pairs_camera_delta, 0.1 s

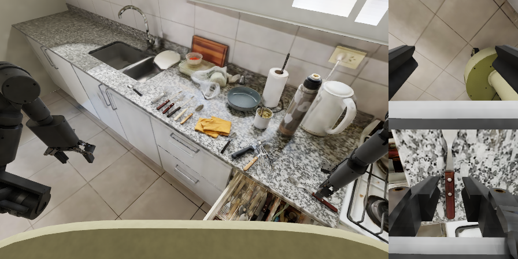R 452 215 654, 1 66 75, 72 -52 45, 26. L -408 112 656, 1 68 73, 100 -2 0, 78. Base. Camera 688, 0 -66 -75

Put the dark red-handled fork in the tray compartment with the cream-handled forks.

R: position x=+1 y=+9 z=+8 rotation rx=+0.0 ry=-0.3 rz=-0.4 grip=+5 | L: position x=+0 y=+0 z=+0 | base forward=+0 left=+0 turn_left=+0.0
